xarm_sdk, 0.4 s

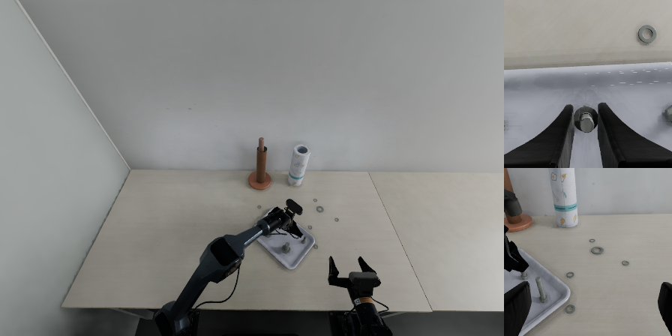R 180 -292 175, 97 0 -24, -1 -100 -3, 100. L 380 -130 51, 32 -33 -89, -72 -70 0, 19. Camera -61 43 952, 66 0 -75, 0 -100 0
right.set_servo_cartesian([180.3, -292.2, 174.8, -173.7, -76.0, -6.8])
right.set_gripper_position(850)
left.set_servo_cartesian([379.9, -130.4, 51.5, 180.0, -27.4, -45.9])
left.set_gripper_position(158)

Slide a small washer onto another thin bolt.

right.set_servo_cartesian([180.3, -292.3, 174.8, -173.9, -76.1, -6.6])
left.set_servo_cartesian([379.5, -129.9, 43.5, 179.9, -26.5, -45.7])
left.set_gripper_position(133)
